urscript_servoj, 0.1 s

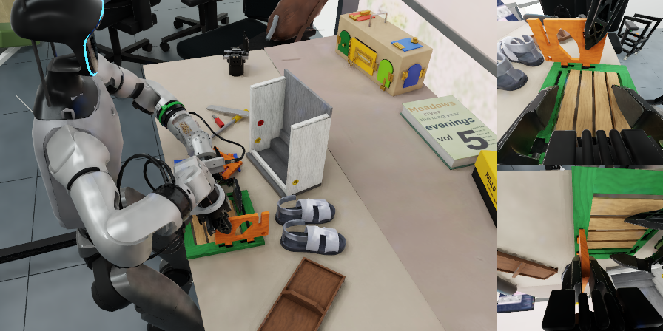R joints -50 -80 50 -29 -38 -37 64, 243 -158 63, 32 2 -95, -3 100 1, 8. L joints -44 33 -65 0 -41 11 -21, 242 -86 29, 12 -92 -38, -99 -13 0, 79. Camera 159 -756 767, 16 73 -67, 98 -21 0
servoj([-0.8726, -1.3886, 0.8647, -0.5083, -0.6558, -0.6448, 1.1118]) # right
rq_move(229) # right
servoj([-0.7750, 0.5759, -1.1366, -0.0015, -0.7072, 0.1858, -0.3673]) # left
rq_move(3) # left

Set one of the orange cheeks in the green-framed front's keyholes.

servoj([-0.8690, -1.3787, 0.8708, -0.5161, -0.6718, -0.6314, 1.1202]) # right
rq_move(255) # right
servoj([-0.7760, 0.5751, -1.1368, 0.0026, -0.7058, 0.1855, -0.3655]) # left
rq_move(0) # left
